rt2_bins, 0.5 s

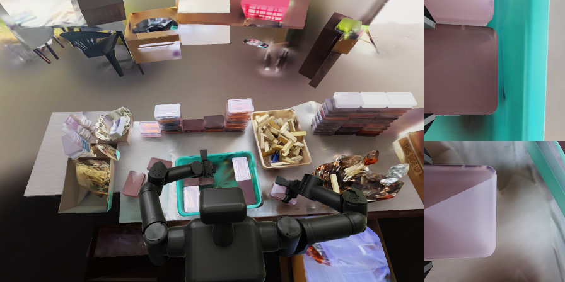R 269 -431 65, 9 17 -98, 90 -44 0, 101. L 439 60 30, 20 1 -98, 7 -100 0, 91. Camera -41 34 1436, 46 -2 -89, -5 -100 -1

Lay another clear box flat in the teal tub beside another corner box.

0 127 128 137 128 128 129 77 127 131 130 155 129 134 29
